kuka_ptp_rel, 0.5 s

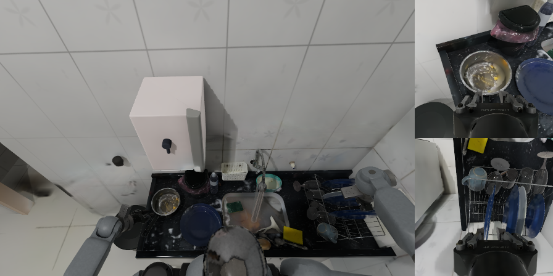R joints -51 -43 5 107 15 0 -70, 294 -620 394, 8 -38 -92, 100 4 7, 27. L joints 155 -27 -97 -118 -64 34 25, 353 404 176, 53 -33 -78, -42 -90 9, 35. Camera -67 41 1305, 65 3 -76, 1 -100 -3

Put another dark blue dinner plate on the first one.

R: PTP_REL {A1 -8.36, A2 -2.38, A3 1.50, A4 -6.26, A5 1.69, A6 -1.32, A7 -0.07}
R: GRIP(26.4)
L: GRIP(36.1)
